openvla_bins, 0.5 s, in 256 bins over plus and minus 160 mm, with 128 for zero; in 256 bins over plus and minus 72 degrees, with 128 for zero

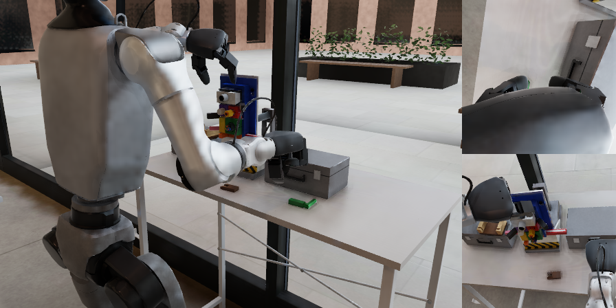R 119 48 904, 14 81 57, 39 -58 71, 27, tips -25 70 128, -26 105 125, -56 47 56. L -28 -178 962, 28 79 54, 84 7 -53, 67, tips 15 38 127, 14 116 132, 44 34 51. Camera 381, 0 -95 -30

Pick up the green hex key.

150 147 119 107 136 144 63 128 128 128 128 128 128 128 128 128 128 128 128 128 128 128 191 128 128 128 128 128 128 128 128 128
